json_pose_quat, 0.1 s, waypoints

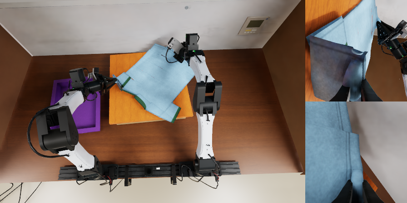R 657 -181 130, 70 32 -64, 67 -60 43, 11. L 442 167 164, 48 -81 -35, 20 -29 94, 12. Camera -33 -29 918, 42 0 -91, -3 -100 -1
{"right": {"position": [0.657, -0.181, 0.130], "rotation": [0.037, 0.790, 0.445, 0.421], "gripper": 0.011}, "left": {"position": [0.442, 0.167, 0.164], "rotation": [0.553, 0.789, 0.227, 0.145], "gripper": 0.012}}

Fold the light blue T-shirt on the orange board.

{"right": {"position": [0.653, -0.182, 0.124], "rotation": [0.030, 0.795, 0.442, 0.413], "gripper": 0.000}, "left": {"position": [0.440, 0.167, 0.160], "rotation": [0.552, 0.789, 0.229, 0.143], "gripper": 0.000}}
